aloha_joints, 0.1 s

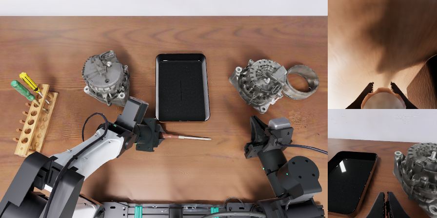R joints 9 17 12 -9 -3 0, 247 -201 196, 95 20 -22, 21 -98 0, 0. L joints -25 92 36 -10 28 -113, 245 49 26, 14 -57 -81, 97 -7 21, 18. Camera 64 32 797, 34 1 -94, 1 -100 -1
[-0.440, 1.597, 0.620, -0.172, 0.483, -1.981, 0.20, 0.158, 0.288, 0.213, -0.152, -0.057, -0.006, 0.00]

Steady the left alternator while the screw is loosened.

[-0.439, 1.607, 0.600, -0.159, 0.474, -1.983, 0.00, 0.158, 0.288, 0.213, -0.151, -0.057, -0.006, 0.00]
